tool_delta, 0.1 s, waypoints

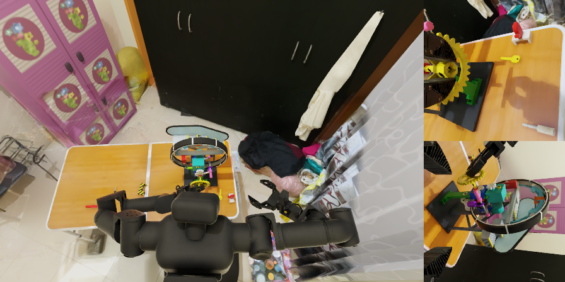R 241 1194 439, -73 26 63, 65 0 76, 105. L -47 1310 482, 31 79 52, -92 39 -5, 24. Camera 1521, 2 85 52, 100 -2 0

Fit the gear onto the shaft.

R500499501500500500499 L498499501501500499476
